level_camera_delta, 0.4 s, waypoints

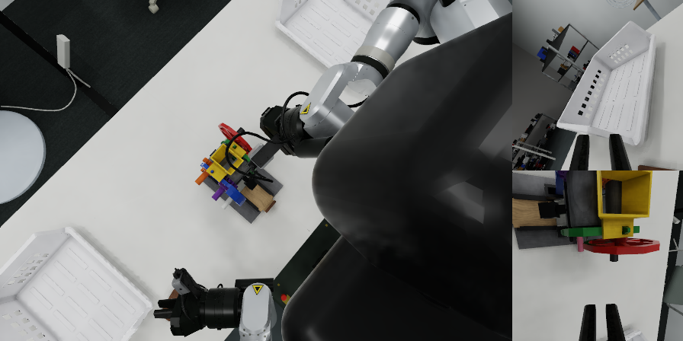R 41 704 231, -39 90 20, -69 -43 59, 11. L -230 782 -194, -99 13 -6, 7 77 63, 20. Camera 932, 0 98 19, 100 0 0

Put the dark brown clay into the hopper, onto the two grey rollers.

R501500500500500500499 L472539490566428491499
